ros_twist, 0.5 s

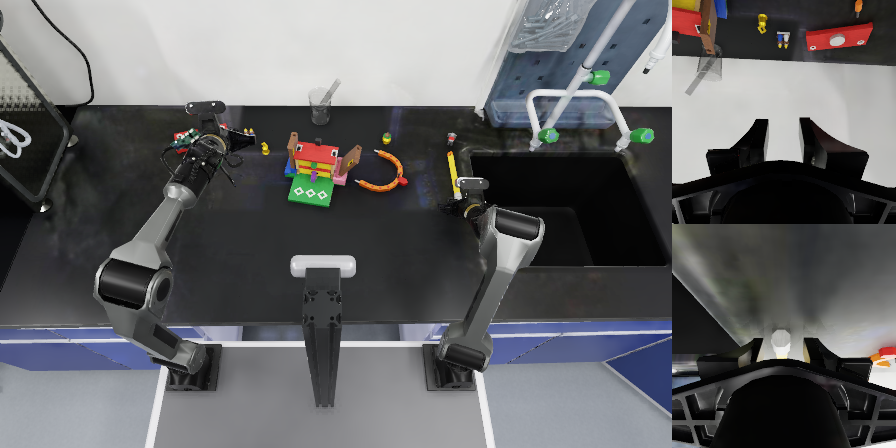R 461 -401 25, 75 -1 -66, 2 100 1, 40. L 468 230 300, 81 4 -59, -7 100 -2, 29. Camera -199 -12 1038, 50 -2 -87, -1 -100 2

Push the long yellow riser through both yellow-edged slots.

right_twist: {linear: {x: 0.003, y: -0.003, z: -0.011}, angular: {x: 0.01, y: 0.00, z: -0.02}}
right_gripper: {position: 0.041}
left_twist: {linear: {x: 0.000, y: 0.000, z: 0.000}, angular: {x: 0.00, y: 0.00, z: 0.00}}
left_gripper: {position: 0.029}
